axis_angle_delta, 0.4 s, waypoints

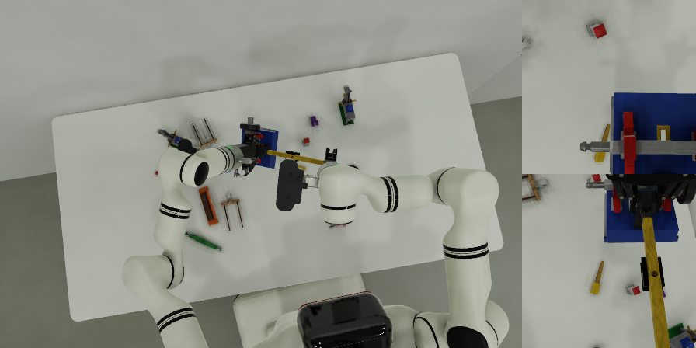R 379 -106 314, 32 -15 -93, 88 -32 36, 10. L 468 35 220, 17 -48 -86, 88 -33 36, 22. Camera 222 81 1385, 16 -3 -99, -25 -97 -1

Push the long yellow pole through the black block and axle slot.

right position: 0.6 0.9 -0.5; rotation: -0.08 0.09 0.99 0.2; gripper: 0.0
left position: 0.0 0.1 0.0; gripper: 0.0
